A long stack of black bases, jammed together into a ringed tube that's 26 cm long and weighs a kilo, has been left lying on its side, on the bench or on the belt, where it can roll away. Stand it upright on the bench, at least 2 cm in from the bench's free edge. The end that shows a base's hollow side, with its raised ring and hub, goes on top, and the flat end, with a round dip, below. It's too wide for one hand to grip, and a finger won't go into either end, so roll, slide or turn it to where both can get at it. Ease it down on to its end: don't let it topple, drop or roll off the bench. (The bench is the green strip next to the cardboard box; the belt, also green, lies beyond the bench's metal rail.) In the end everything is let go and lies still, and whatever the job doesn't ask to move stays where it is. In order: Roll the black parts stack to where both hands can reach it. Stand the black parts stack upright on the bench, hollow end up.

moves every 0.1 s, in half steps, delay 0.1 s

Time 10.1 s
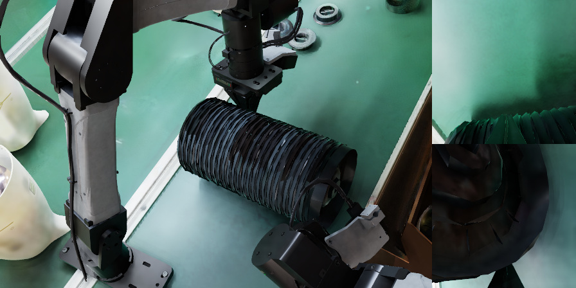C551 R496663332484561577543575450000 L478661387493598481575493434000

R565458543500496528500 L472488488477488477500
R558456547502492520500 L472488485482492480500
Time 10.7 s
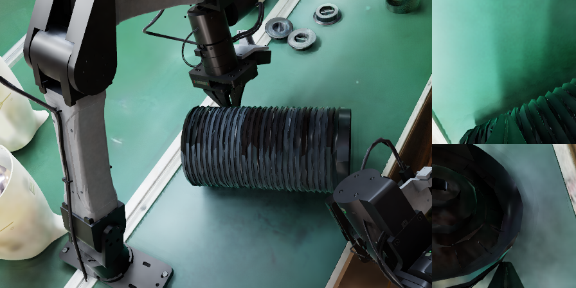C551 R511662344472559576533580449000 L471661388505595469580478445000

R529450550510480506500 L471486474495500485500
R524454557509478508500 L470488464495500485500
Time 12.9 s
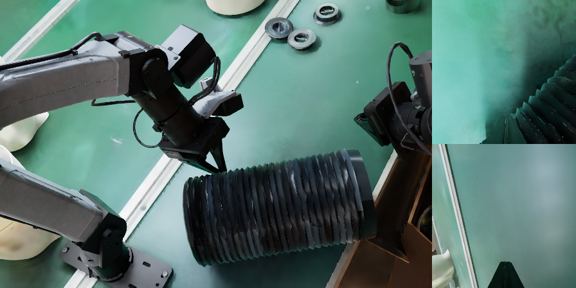C551 R523660377446556562537583458000 L466658358533593481579462451000

R513486475501494505540 L481454528500492500500
R503472472508492510540 L508432549499486497500
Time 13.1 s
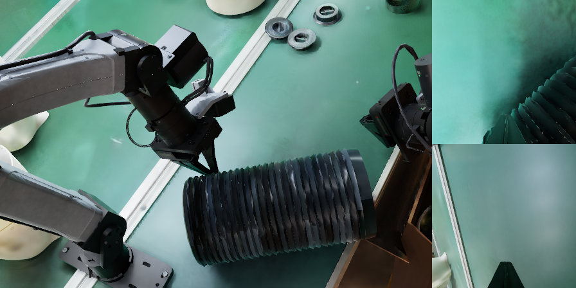C551 R526663377447558562538581456009 L462657358531593480581463454000

R496450476513490513540 L521432555499482497500
R487436478515490514540 L526444553493476500540
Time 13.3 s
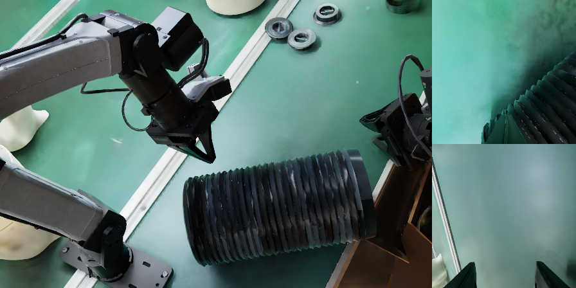C551 R527666375447557562537582456044 L463651362531593481582463457000

R486430480515490514540 L533450554489470503540
R485434479515490514530 L536454557487468502540
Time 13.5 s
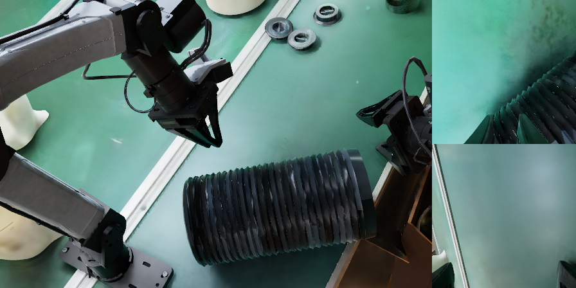C551 R527664374445554564536584459076 L466647366531593480585464461029

R482438480515490514515 L538458558487466502540
R478444478513490513505 L540458559485464502540
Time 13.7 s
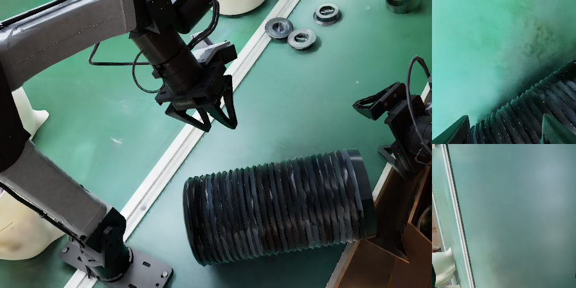C551 R527662374444550566535586463096 L469643371530593480588464469059

R477446477511490513500 L541460557486466501529
R474444477512490514500 L544464559486466501514
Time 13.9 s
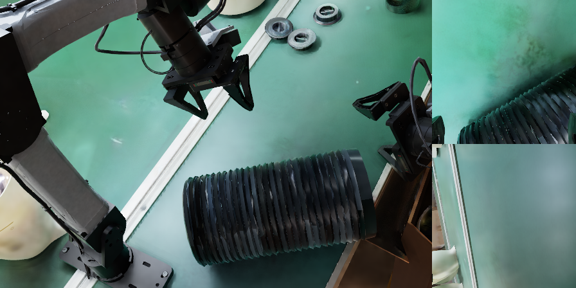C551 R527662374443548567534588466098 L473640376530593479591465477089

R471440478514490515500 L546466560486464501505
R471442478512490514500 L545470557486466501500
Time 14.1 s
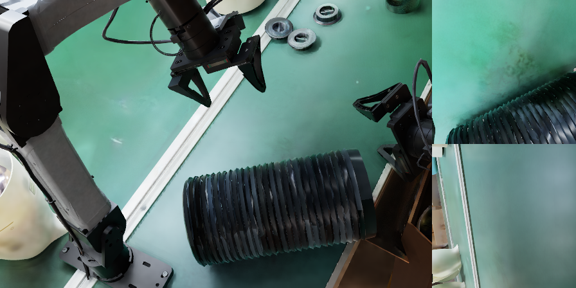C551 R526661374442545568532589469098 L477638381530593478593466485097

R469444477510490515500 L548476557485466502500
R466442475511490516500 L549482558485466502500
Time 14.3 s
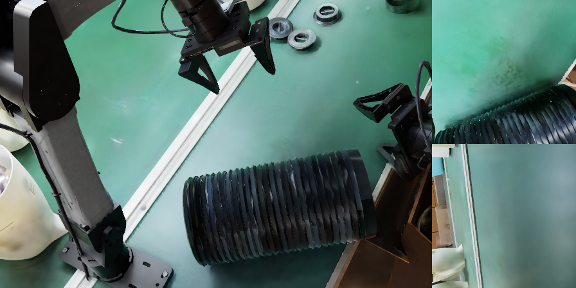C551 R526661374442542570531591472098 L481635386530593478594467493097

R463444476511490516500 L550488553486468501500
R464450474506490513500 L533492534488476500500
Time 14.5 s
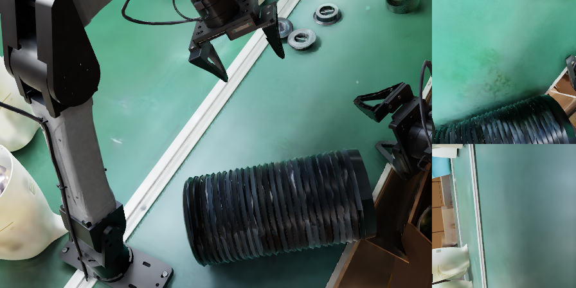C551 R526659374441538571529592475098 L485634391531592477595469502097

R465452477506488510500 L528500524489478498500
R467454478507490511500 L524504519489482498500
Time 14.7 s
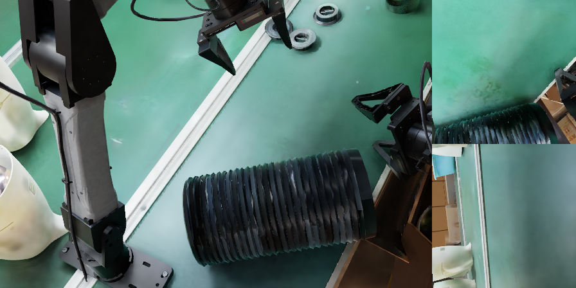C551 R525659374440536571528593476098 L488635394531592477595470508097

R466454479507490511500 L525508517489482498500
R467462478504490509500 L521510515491484499500
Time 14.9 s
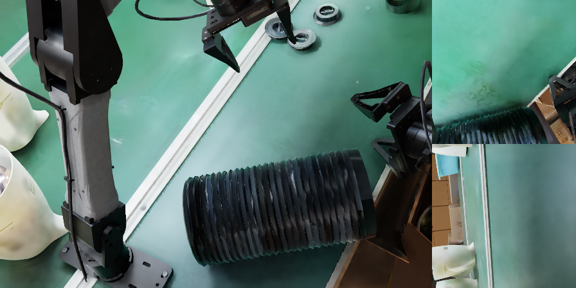C551 R525657374440534572527594479098 L489635396532592477595471513097

R468466476504490509500 L518506513492486498500
R471466478504490509500 L517502510495490497500
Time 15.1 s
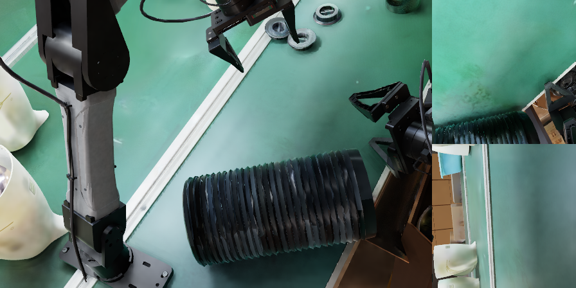C551 R524657374439533572527594480098 L491637398532592476594472517097

R471470478501490510500 L518502509495492497500
R471472478501490510500 L518504509495492497500
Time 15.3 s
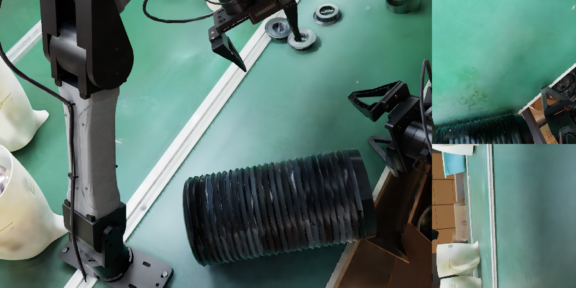C551 R524656374439531573526595481098 L492637399532592476594472519097

R471474478502490508500 L518504509494492499500
R469478477500490507500 L514504504495494497500
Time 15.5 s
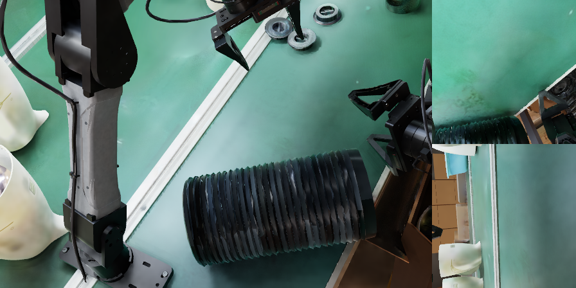C551 R524655374439530573525595482098 L493638400532592477594473521097

R470482475499490506500 L510500499495496497500
R472482476499490506500 L507496497496498495500
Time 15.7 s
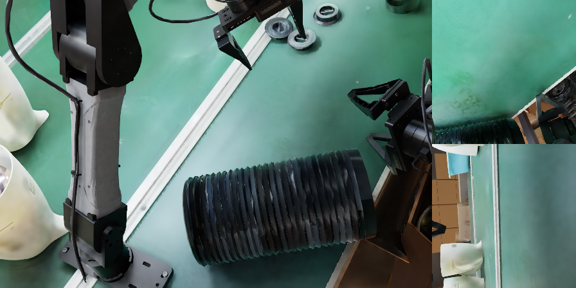C551 R523655374439529573525595483098 L493638400532592476594473523097

R474482477499490506500 L507496497
R476482478499490506500 L507498497
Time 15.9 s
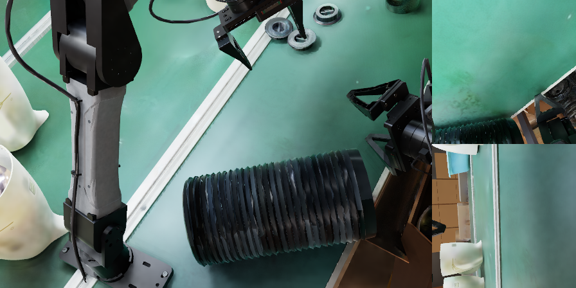C551 R523655374438529573525595483098 L493638400532592476593473523097

R477480479499490506500 L507498497
R485476486501492505500 L504498498
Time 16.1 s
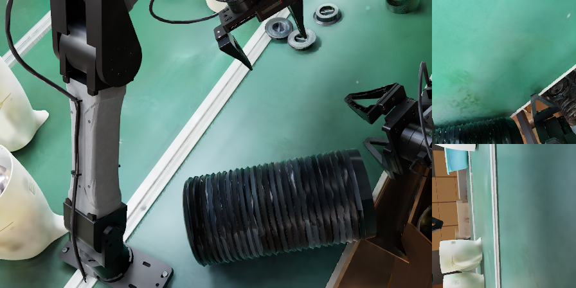C551 R521656373437530572524595482098 L494638400533591476593473524097

R492474493502496504500
R498474499
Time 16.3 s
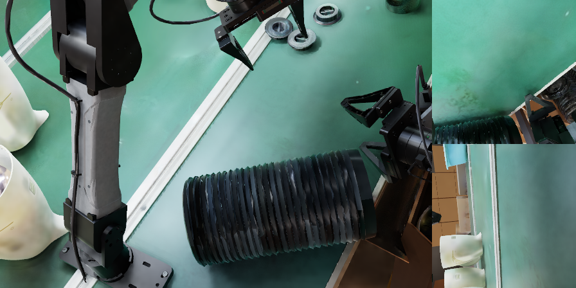C551 R520655371435530570524595481098 L494638400534591475593472524097

R499482502
R500494500
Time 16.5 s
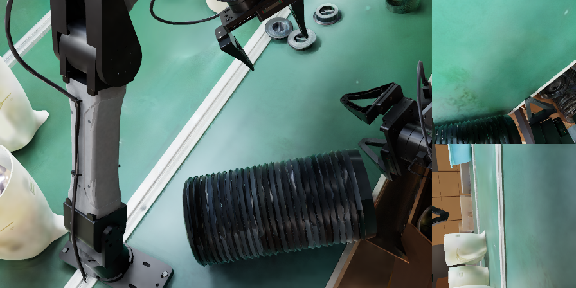C551 R520653371434528570523596483098 L494638400534591475593472524097

hold
R502504501
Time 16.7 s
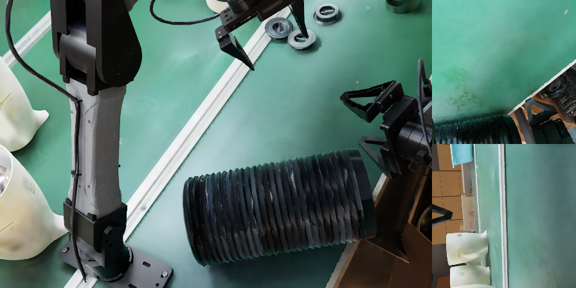C551 R520652371434528570523596483098 L494638400534591475593472524097

R502504501
R500504500
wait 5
R523496481499504502500 L512498488502508501500
R544488461499508502500 L524496475504514500500
R554480456499512502500 L534492471508518498500
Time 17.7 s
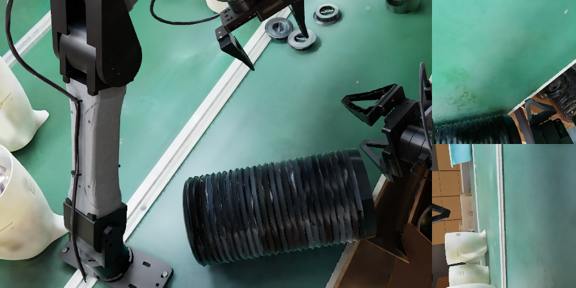C551 R521653369434529570523596482098 L495638399534591474593472523097

R557466452501514505500 L537494466510522499500
R555466447501516505500 L532494466510526499500
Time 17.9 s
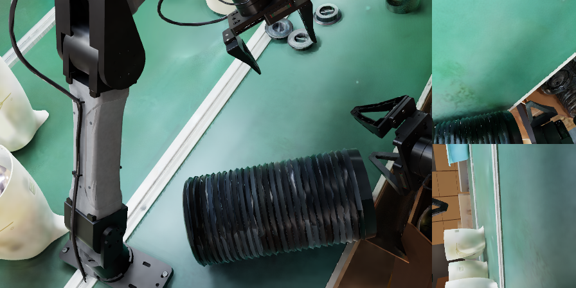C551 R523652363435529570522596481098 L498638396533591473594472519097

R555476447500518504500 L527494470510526499500
R550482444498520503500 L529496471513526498500
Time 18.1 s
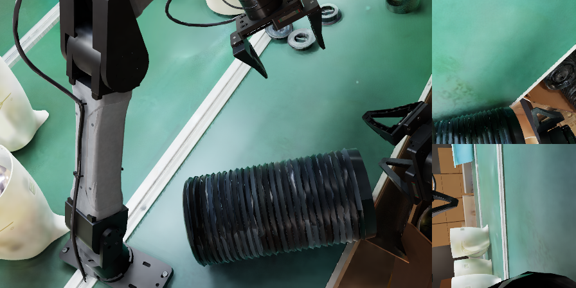C551 R526649357436528572521596481098 L500638392531591472595472513097

R541486439498520503500 L530500469513528498500
R538488441498520503500 L527502467512526500500
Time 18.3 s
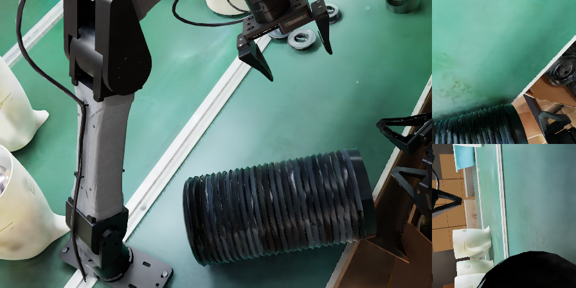C551 R530648351439528574519596480098 L503638390530591472595471507097

R523490434500520504500 L525504466510528499500
R513492428500518504500 L525508466509528501500
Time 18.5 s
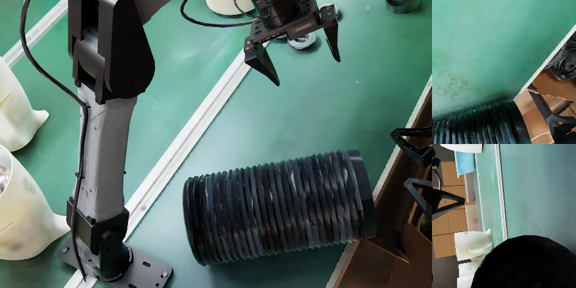C551 R533646345441528576518596479098 L505638386528592471596471501097

R511496432498518503500 L524510468509528501500
R507498434498520503500 L525514466508530502500
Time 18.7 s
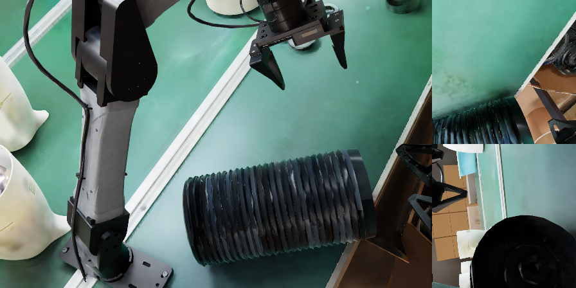C551 R532646338443527577517596478098 L507639383526592470596471495097

R504498435498522503500 L523514465508530502500
R503500437498522503500 L523512469509528501500
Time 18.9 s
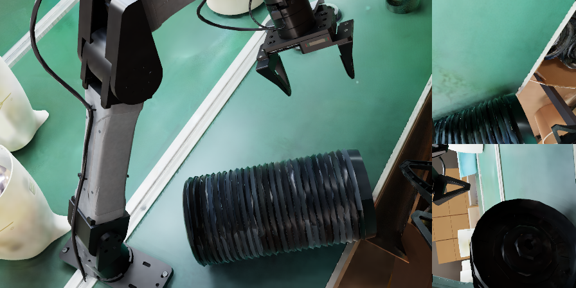C551 R531645331445527579516596477098 L509640380523592469595472488097

R499500439498524503500 L522510467509528501500
R495502439498526503500 L522510467511530502500
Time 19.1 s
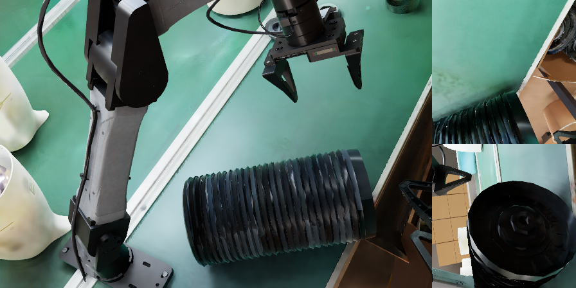C551 R530645325447528580515596477098 L511641376521593468594473482097

R493506442498526503500 L520512467511530502500
R486510450498526503500 L518514466509530501500
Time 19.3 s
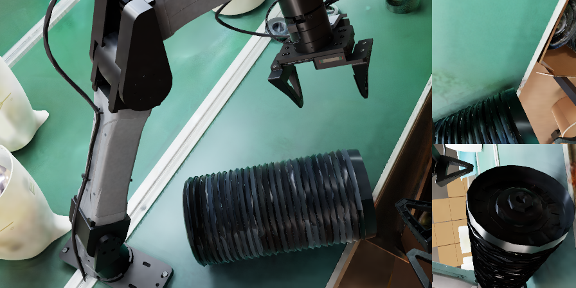C551 R527645318448527581513596476098 L513643373518593468593473475097

R477514456498528503500 L516516465509530501500
R474516461498528503500 L513518466509528501500
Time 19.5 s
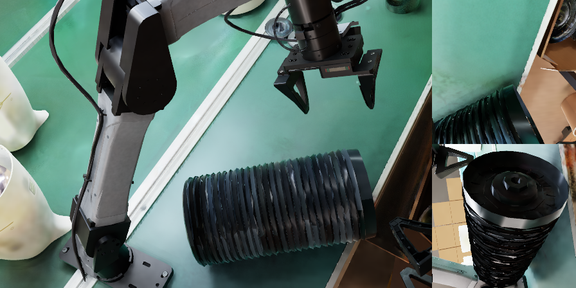C551 R523645312450527582512596475098 L514643370516593468591474468097

R466524494496530502500 L511524462508530502500
R462532524497530501500 L505530461506530506500
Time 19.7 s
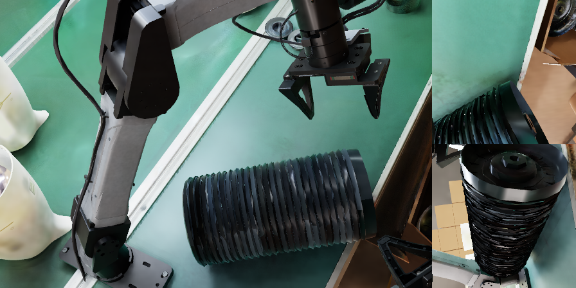C551 R519645308453527584510596475098 L515644366513594468589475462097

R455526543498528503500 L504534465506530506500
R472512535501522503500 L501528479504522505500
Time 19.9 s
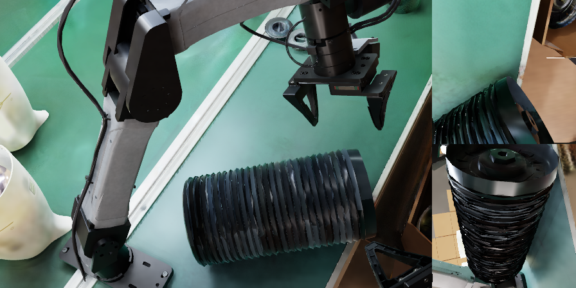C551 R515648309457528586510596473098 L516646363510594468586476456097

R481508540501518503500 L497526486504520505500
R486510543501516503500 L496524488504518505500
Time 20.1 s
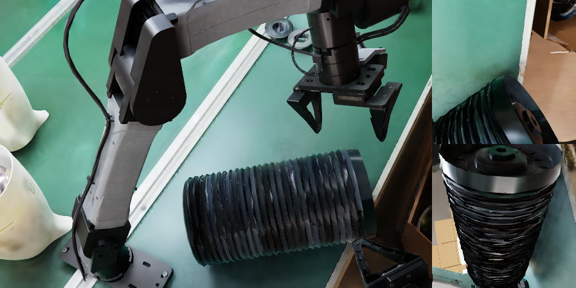C551 R513649310460528588507596473098 L516647361508594467584477452097

R482514545499514502500 L495524485504518505500
R489516542498512499500 L495524485503516507500
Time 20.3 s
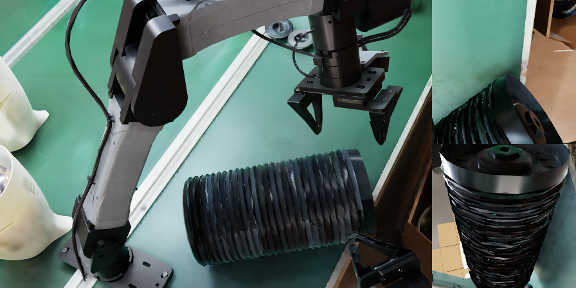C551 R511649312462527588506596473098 L516648360506594468583477449097

R493514540500512500500 L496520488504514505500
R496516537498510499500 L496518491502514504500
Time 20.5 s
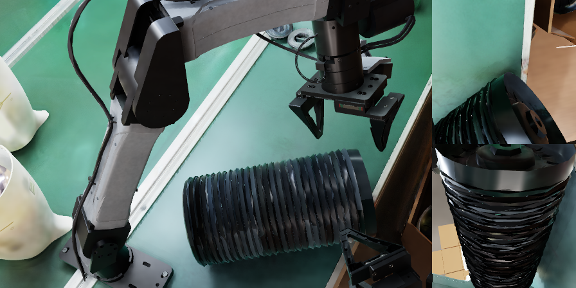C551 R509649314462527589505596473098 L516649358504594467582478447097

R499518537498512499500 L493518491502514504500
R500514539498512499500 L495518492502512504500
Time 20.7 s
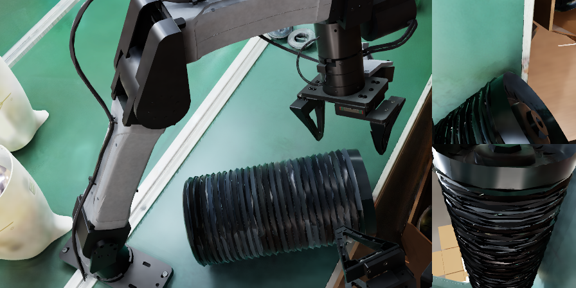C551 R508649315463527589505596473098 L516650358503595468581479445097

R500518539498512499500 L493518491502512504500
R502518536499510497500 L495516492502512504500
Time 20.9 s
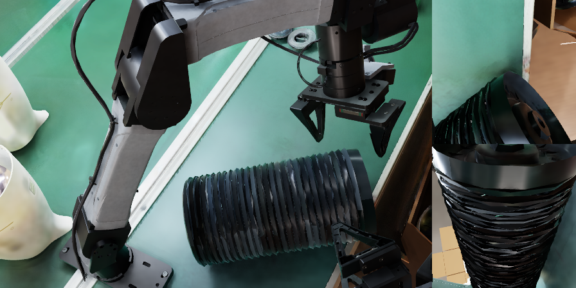C551 R507649316463527589504596473098 L516650357502595468580479444097

R505518531499510497500 L496514495502510504500
R508514526499510497500 L497512498502508504500
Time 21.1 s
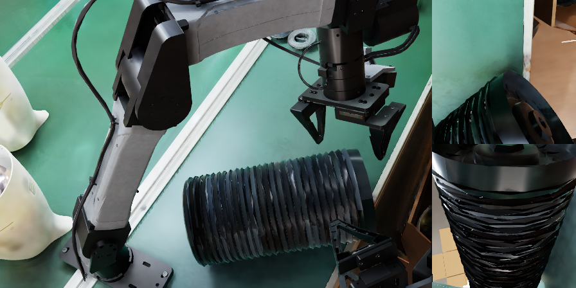C551 R507650317464527589504596473098 L516651357501595467579479443097

R508512526499510497500 L498510499503506502500
R509512524499510497500 L498508499503506502500
